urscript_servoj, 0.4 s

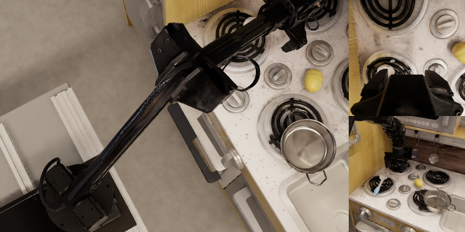R joints 12 51 -27 6 64 6, 435 107 84, -2 9 -100, 6 -99 -9, 56. Camera 97 -109 923, 11 20 -97, 87 -49 0
servoj([0.2061, 0.8847, -0.4672, 0.1035, 1.1227, 0.0987])
rq_move(0)

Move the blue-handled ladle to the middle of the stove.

servoj([0.2611, 0.7856, -0.2534, 0.0842, 1.0112, 0.1025])
